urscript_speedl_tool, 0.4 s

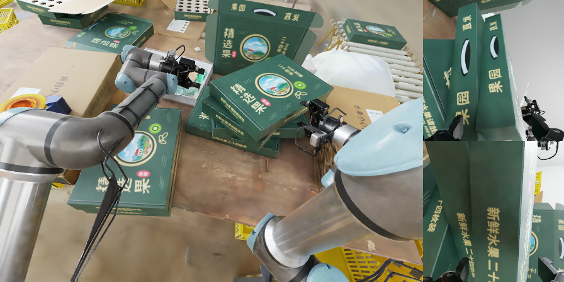R 386 520 525, -35 36 86, -22 -93 30, 88. L 3 522 688, 97 20 -15, 16 -96 -24, 87. Camera 767, 6 81 58, 100 -8 0

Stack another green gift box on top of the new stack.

speedl(in_tool([-0.007, -0.001, 0.002, 0.00, -0.04, 0.00]), a=5) # right
rq_move(1) # right
speedl(in_tool([0.009, -0.002, 0.006, -0.01, -0.02, 0.01]), a=5) # left
rq_move(0) # left
